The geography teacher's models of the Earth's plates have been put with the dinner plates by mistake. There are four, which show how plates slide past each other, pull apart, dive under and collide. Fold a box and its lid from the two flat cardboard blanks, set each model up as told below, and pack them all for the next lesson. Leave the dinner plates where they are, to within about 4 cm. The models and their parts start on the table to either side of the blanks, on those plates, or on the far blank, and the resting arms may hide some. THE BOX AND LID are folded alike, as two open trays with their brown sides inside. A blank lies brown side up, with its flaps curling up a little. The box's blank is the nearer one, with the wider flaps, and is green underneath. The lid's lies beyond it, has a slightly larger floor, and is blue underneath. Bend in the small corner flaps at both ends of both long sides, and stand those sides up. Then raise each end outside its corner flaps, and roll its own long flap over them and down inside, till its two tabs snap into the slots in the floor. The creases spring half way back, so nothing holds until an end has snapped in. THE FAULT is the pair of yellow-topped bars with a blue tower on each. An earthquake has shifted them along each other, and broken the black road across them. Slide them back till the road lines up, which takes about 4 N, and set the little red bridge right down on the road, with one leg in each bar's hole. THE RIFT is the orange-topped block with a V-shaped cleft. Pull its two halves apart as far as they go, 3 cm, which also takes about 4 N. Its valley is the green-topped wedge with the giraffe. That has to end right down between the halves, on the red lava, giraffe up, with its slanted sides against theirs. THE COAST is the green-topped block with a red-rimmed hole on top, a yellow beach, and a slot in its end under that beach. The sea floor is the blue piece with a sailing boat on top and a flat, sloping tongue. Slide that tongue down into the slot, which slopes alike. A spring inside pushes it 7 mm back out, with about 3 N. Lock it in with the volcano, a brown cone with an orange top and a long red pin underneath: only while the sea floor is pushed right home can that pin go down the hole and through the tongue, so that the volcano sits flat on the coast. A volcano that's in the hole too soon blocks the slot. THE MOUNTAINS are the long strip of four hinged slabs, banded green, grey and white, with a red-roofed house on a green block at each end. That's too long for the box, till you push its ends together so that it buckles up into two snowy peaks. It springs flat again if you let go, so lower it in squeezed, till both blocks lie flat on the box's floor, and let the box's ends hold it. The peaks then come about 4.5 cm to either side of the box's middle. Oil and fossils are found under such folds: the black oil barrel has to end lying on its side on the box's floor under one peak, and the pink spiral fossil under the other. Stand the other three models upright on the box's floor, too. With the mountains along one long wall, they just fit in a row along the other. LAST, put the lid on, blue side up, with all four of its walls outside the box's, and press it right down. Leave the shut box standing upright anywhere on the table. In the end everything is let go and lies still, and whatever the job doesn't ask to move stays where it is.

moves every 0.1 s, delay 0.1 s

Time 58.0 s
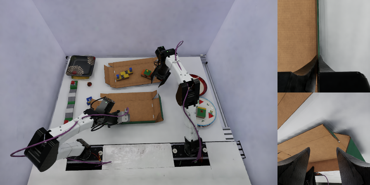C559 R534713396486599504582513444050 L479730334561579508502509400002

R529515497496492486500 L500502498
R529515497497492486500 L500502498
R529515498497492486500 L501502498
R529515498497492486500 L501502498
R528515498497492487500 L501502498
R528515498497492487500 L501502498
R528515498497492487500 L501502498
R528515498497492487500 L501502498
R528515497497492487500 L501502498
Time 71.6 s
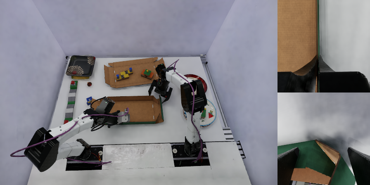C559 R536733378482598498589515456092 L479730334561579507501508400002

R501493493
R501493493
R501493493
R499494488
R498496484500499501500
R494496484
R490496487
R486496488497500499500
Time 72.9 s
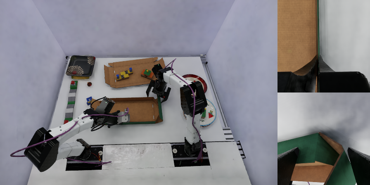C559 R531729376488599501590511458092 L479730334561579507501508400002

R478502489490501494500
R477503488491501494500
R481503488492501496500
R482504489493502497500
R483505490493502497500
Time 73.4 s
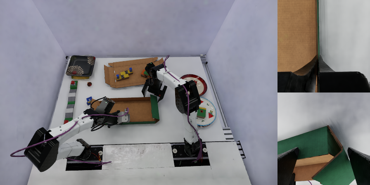C559 R527727376495600498591503458092 L479730334561579507501508400002

R483505490492502497500
R482505490493501497500
R482505490493501498500
R483506491494501498500
R486506491494501498500
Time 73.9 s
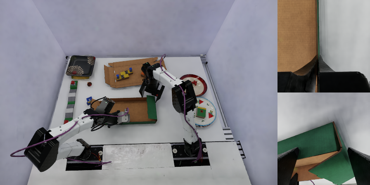C559 R523727376499600495590499457092 L479730334561579507501508400002

R488506491494501499500
R489506492495501499500
R490506492495501500500
R490506492495501500500
R490506491495500500500
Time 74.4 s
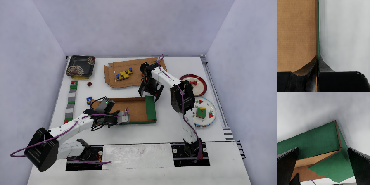C559 R522727376500600494590497457092 L479730334561579507501508400002

R490506492495500500500
R491506492495500500500
R491506492495500500500
R491506492496500500500
R491506491496500500500
R491506492496500501500
R491506492496500501500
R491506491495500500500
R490506491495500500500
R490506491496500500500
R490506492496500501500
R491506492496500501500
R491506492495500501500
R491506491495500501500
R491506491496500501500
R491506492496500501500
R491506492495500501500
R491506491495500501500
R491506491496500501500
R491506492496500501500
R490504492498500506500
R490501492500500512500
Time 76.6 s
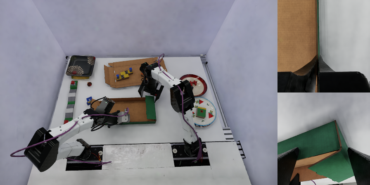C559 R522727376501600494590497456092 L479730334561579507501508400002

R490499493503499517500
R491493496505499521500
R490488498506498523500
R489486499507497524500
R489486500507496525500
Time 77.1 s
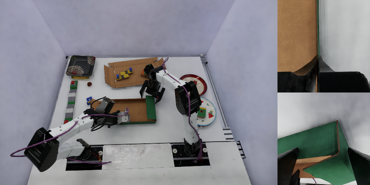C559 R523727374484599500589514456093 L479730334561579507501508400002

R489486501507495525500
R488486501507493525500
R488486501507492525500
R488486500508490525500
R488485500508489526500
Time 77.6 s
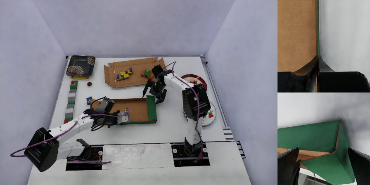C559 R524726372463593503585536462093 L479730334561579507501508400002

R488484502509489526500
R488483503509489526500
R488483503510488526500
R488483503510487526500
R488482503510487526500
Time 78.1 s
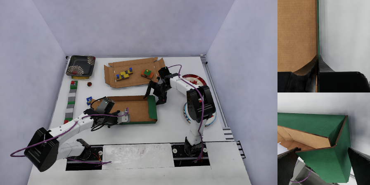C559 R525725370443582502579555472093 L479730334561579507501508400002

R488482503511486527500
R489481502511486527500
R489481501511485528500
R490481500510485527500
R490482499510485528500
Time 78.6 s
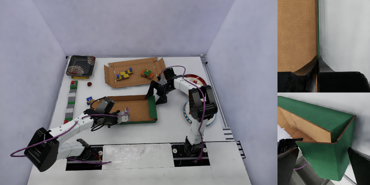C559 R525723370429570500569570485093 L479730334561579508502508400002

R490486499507488523500
R490490499504492518500
R490493500502494514500
R490493500501496512500
R491494500500497512500
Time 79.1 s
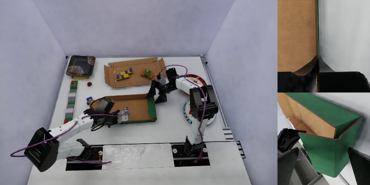C559 R525721370421561498561579495093 L479730334560579509504508400002

R491494501500497511500
R491494501500497511500
R491495501500497510500
R491495501499498510500
R491495501499498510500
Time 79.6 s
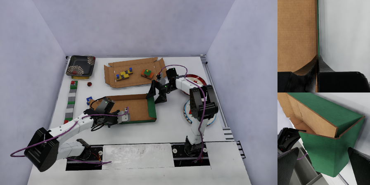C559 R525721370420560498560580496093 L479730334560579509504508400002

R491495501499498510500
R491495501499498510500
R491495501499498510500
R491495501499498510500
R492495500499498510500
R494495499499498508500
R495494499499498507500
R498499498499498506460
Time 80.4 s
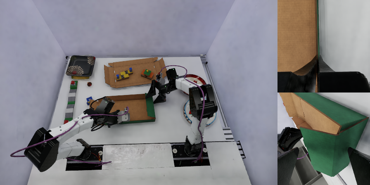C559 R524721371417556497556582497093 L479730335560579509505508400002

R500504498499498506460
R499503497499498506464 L501501498501503500498
R497502493498497506491 L502501497501504499498
R497503492498497506494 L502501497501504499498
R498504492498497506500 L502501497501504499498
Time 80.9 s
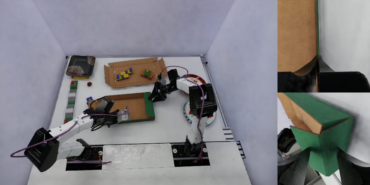C559 R526724372417555499555583497048 L478730335560580510507508401003

R498505492498497505500 L502501497501505499498
R497504492497497498500 L502501497501505499498
R496502492497498492500 L502501497501505499498
R495502492497498486500 L502501497501505499498
R494502492498498481500 L502501497501505499498
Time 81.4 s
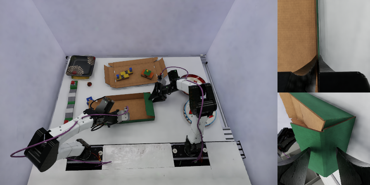C559 R526725373416555499555584498047 L478730335560580510507508401002

R494502493498499477500 L502501497501505499498
R494502492499499476500 L502501497501505499498
R496501492499499480500 L502501497501505499498
R497501492499499486500 L502501497501505499498
R498500492499499490500 L502501497501505499498
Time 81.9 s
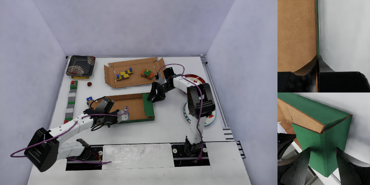C559 R525725372427569498569573498047 L478730335560580510507508401002

R498499493499499493500 L502501497501505499498
R498499493499499493500 L502501497501505499498
R498499493499499493500 L502501497501505499498
R498499493499499493500 L502501497501505499498
R498499493499499493500 L502501497501505499498
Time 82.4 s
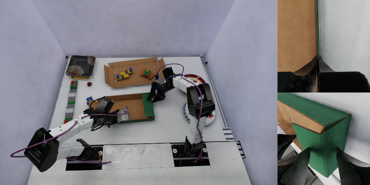C559 R525725372429570498570571497047 L478730335560580510507508401002

R499501493499499492500 L502501497501505499498
R500503493500499490500 L502501497501505499498
R501505493500499488500 L502501497501505499498
R502507493500499487500 L502501497501505499498
R502510493500499482500 L502501497501505499498
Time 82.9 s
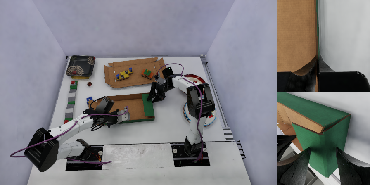C559 R525726372431572498572569497047 L478730335560580510507508401002

R501513493500499477500 L502501497501505499498
R501515494500499473500 L502501497501505499498
R502516494500499472500 L502501497501505499498
R503519494500500471500 L502501497501505499498
R504522494500500470500 L502501497501505499498
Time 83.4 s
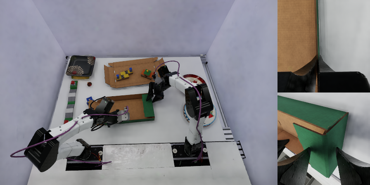C559 R524725372445584499584555499047 L478730335560580510507508401002

R505526494499500469500 L502501497501505499498
R505529494499500469500 L502501497501505499498
R506532494498501469500 L503501497501505499498
R506535494498501468500 L503501497501505499498
R507538494499501467500 L503501497501505499498
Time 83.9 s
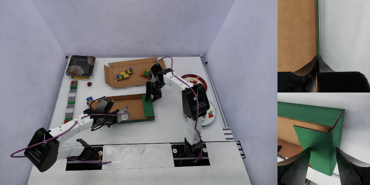C559 R523724372465594500594535499046 L478730335560580510507508401002

R507541494499500467500 L503501497501505499498
R508541494499500472500 L503501497501505499498
R508542494498500477500 L503501497501505499498
R508543495498500482500 L502501497501505499498
R508543495498500484500 L503501497501505499498
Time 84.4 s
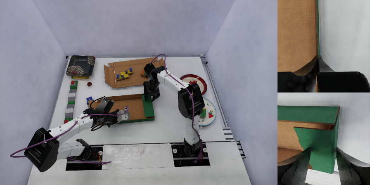C559 R523723372479598501598521499046 L478730335560580510507508401002

R508543495498500484500 L503501497501505499498
R508543495498500484500 L503501497501505499498
R508543495498500484500 L503501497501505499498
R508543495498500484500 L503501497501505499498
R506538497497499490540 L502501497499505499498
R505534499497498497540 L502500498497505499498
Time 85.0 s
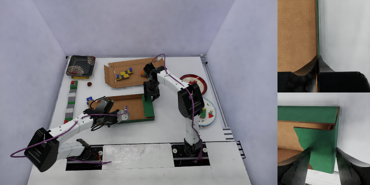C559 R523723372480598501598520499056 L478730335560580510507507401002

R503529501497497503536 L503500498497506499498
R502518504498497508509 L503500497498506499498
R502498509501498514505 L503500496499506499498
R500485514503498517500 L502500497500505499498
R501482514504498519500 L503500496500506499498
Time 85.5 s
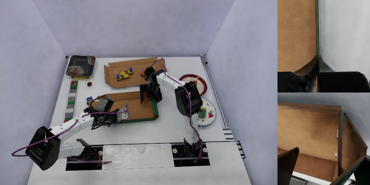C559 R522731371469595493595531498092 L478730336560580508507505400002

R499477512504497519500 L503500496500506499498
R498476510505498520500 L503500496500506499498
R498474509505499520500 L502500497500505499498
R498473508506500521500 L503500496500506499498
R498471508506501521500 L503500496500506499498
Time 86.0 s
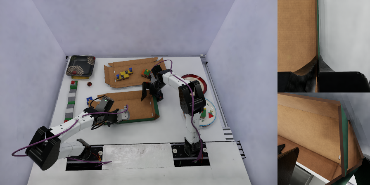C559 R521729373449586491586550496092 L478730336560580508507505400002

R497473508507500517500 L503500496500506499498
R495472508507501518500 L502500497500505499498
R494470508508501519500 L502500497500505499498
R494471507508501517500 L503500496500506499498
R492469507508501519500 L503500496500506499498
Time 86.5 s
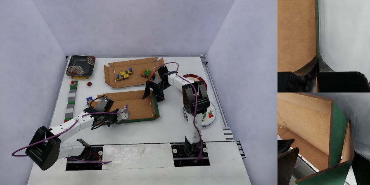C559 R523728374434575493575566492093 L478730336560580508507505400002

R491467508507501521500 L503500496500506499498
R490468507507501519500 L503500496500506499498
R490469506506500515500 L503500496500506499498
R489470505506499511500 L503500496500506499498
R489471504507499509500 L503500496500506499498
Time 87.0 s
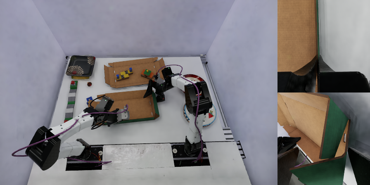C559 R523727375426567496567573490093 L478730336560580509508505400002

R490471503506499509500 L503500496500506499498
R490472503506499508500 L503500495500506499498
R490472502505499508500 L504500495500506499498
R491472502505499508500 L504500495500506499498
R491472502505499508500 L504500495500506499498
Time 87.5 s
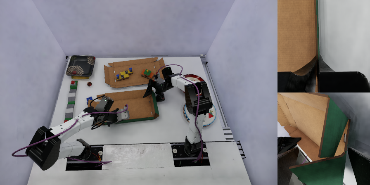C559 R523727375426567497567574491093 L478730336560580509508505400002

R491472502505499508500 L504500495500506499498
R491472502505499508500 L504500495500506499498
R491472502505499508500 L504500495500506499498
R491474501505498508500 L504500495500507499498
R493481500503498506500 L504500494500507499498
R495491499500499504500 L505500494499507498498
R496498498 L505500493499508498498
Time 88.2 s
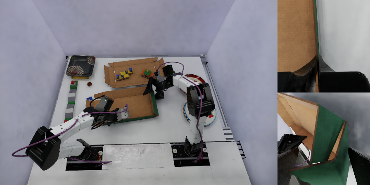C559 R521721376422563501563578496093 L477730337559580510509505401003

R496498498 L505500493499508498498
R496499498 L505500493499508498498
R497499497 L506500493499508498498
R497499497 L506500493499508498498
R498504499498499499500 L506500493499508498498
R499508501498500497500 L506500493499508498498
R501513502498500494500 L506500493499508498497
R502517504498501492500 L506500493499508498498
R506519505498501490500 L506500493499508498498
R510522507498502488500 L506500493499508498497
R515523508498503486500 L506500493499508498498
R521524509498504485500 L506500493499508498497
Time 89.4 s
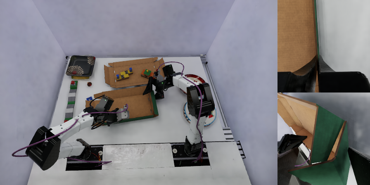C559 R521720377422563501563578495093 L477730337559580510510505401003

R526525510498504484500 L506500493499508498498
R532525511498505483500 L505500492499508498498
R538523511498505482500 L505500492499508498497
R543521512498505481500 L505500492499508498498
R545519512498505481500 L505500490499508498498
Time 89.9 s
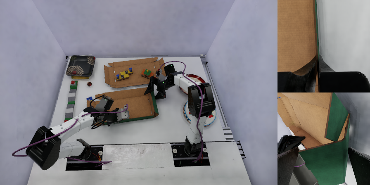C559 R526720378425566503566575492093 L477730337559580510509505401003

R545517511498504481500 L505500487498508498498
R541517512497506477500 L505500484497508499498
R537516513495509474500 L505499482497508499498
R530514517494512470500 L505499479496508499498
R526514519492516467500 L504499478495508499498
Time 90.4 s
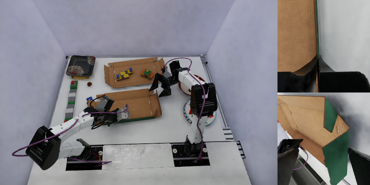C559 R533717383432573508572568488093 L478730336559580509508505400003

R525516517490517465500 L503499478495507499498
R525520513488518463500 L502499477494507499498
R530527506485519462500 L502498476494507499498
R535530502483520461500 L502498476494506498498
R539531497483519461500 L502498478494506498498
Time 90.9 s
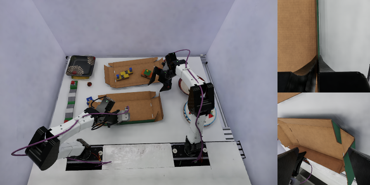C559 R532712389453587513583549472093 L478730333558581506505504400002

R540529494484517462500 L502498481495505498498
R539528492486513466500 L502499483495505498498
R539526491486512467500 L502499484495505498498
R539525491486511467500 L503498485496505498498
R539523492487511467500 L503498485496505498498
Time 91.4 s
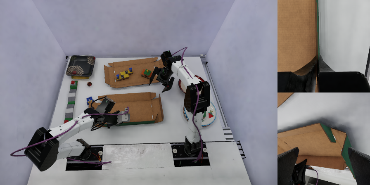C559 R535712388473596508585527455093 L478730332558581505505503400002

R536523492489507471500 L503498485496505498498
R534522492491504475500 L503498485496505498498
R532521494493502479500 L503498485496505498498
R530520496494501480500 L502498486496504498498
R529520498495500481500 L502498490497503498498
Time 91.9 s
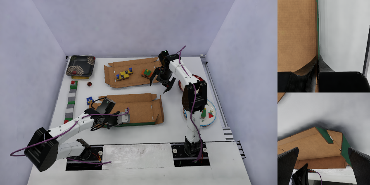C559 R536713387482598504584518449093 L478730329558581501502500400002

R529520498495500481500 L502499495498502498498
R528520499495500482500 L502499498
R528520499495500482500 L502499499
R528520499495500482500 L502499499
R528520499495499482500 L502499499
R528520499495499482500 L502499499
R528520499495499482500 L502499499
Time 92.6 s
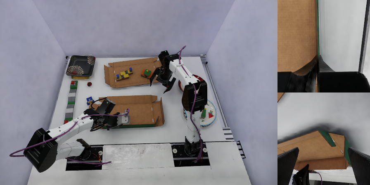C559 R537713387483598504584517448093 L478730328558581500501499400002

R528520498495499482500 L502499499
R528520498495499482500 L502499500
R526519498496499483500 L502499500
R525516498497499484500 L502499500
R525514499497499485500 L502499500
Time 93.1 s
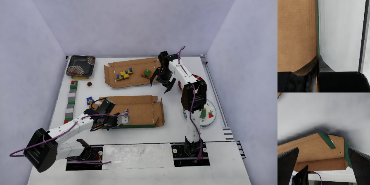C559 R537714387485599502584514448093 L478730328558581499500499400002

R524514499497499485500 L502499500
R524514499497499485500 L502499500
R524514499497499485500 L502499500
R524514500497499485500 L502499501
R524514500497499485500 L502499501
R524514500498499485500 L502499502
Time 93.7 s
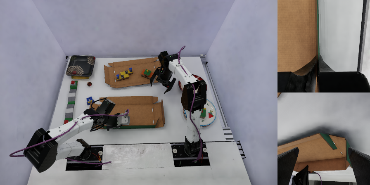C559 R537714387485599502584514448093 L478730327559581498499498400002

R524515499497499485500 L501499502
R524515499497499485500 L501499503
R524515499497499485500 L501499503
R524515499497499485500 L501499503
R530517489497504490500 L501499503
R537519479496509495500 L501499503
R536521465496509497500 L501499503
R530510460499507499500 L501499503
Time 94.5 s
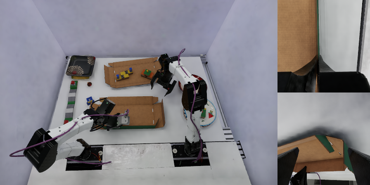C559 R542720380485599494582509443093 L478730327559581498499498400002

R519498477505504498500 L501499503
R511498477507501499500 L501499503
R510504472505500498500 L501499503
R512511472502500496500 L500499503
R509509470501500496500 L500499503
